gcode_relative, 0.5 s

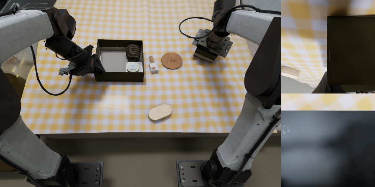R 500 -315 38, 38 -22 -90, -51 -86 -1, 97. L 347 138 84, -4 -53 -84, 100 2 -6, 2. Camera 48 0 551, 41 -1 -91, -2 -100 0

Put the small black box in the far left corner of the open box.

T1 G91 G1 X2.4 Y-1.8 Z-13.9 A0.0 B0.0 C0.0 S97.9
T2 G91 G1 X0.0 Y0.0 Z0.0 A0.0 B0.0 C0.0 S0.0
